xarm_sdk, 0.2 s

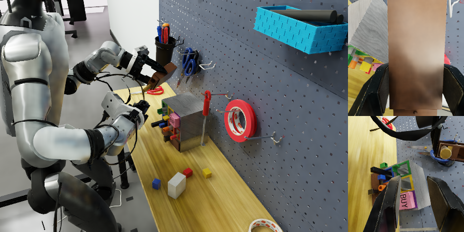R 234 -31 194, 39 90 -21, 52 -3 85, 29. L 305 54 242, 85 -24 -47, 37 -36 85, 51. Camera 162 -711 605, 20 81 -55, 97 -24 0
right.set_servo_cartesian([234.2, -30.8, 194.1, 104.0, -28.8, 149.6])
right.set_gripper_position(305)
left.set_servo_cartesian([304.6, 54.0, 242.4, 119.0, -12.4, 67.1])
left.set_gripper_position(530)

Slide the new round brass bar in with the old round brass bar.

right.set_servo_cartesian([237.0, -36.9, 206.9, 103.3, -16.6, 153.4])
right.set_gripper_position(292)
left.set_servo_cartesian([303.6, 49.7, 243.4, 118.7, -12.4, 66.5])
left.set_gripper_position(401)
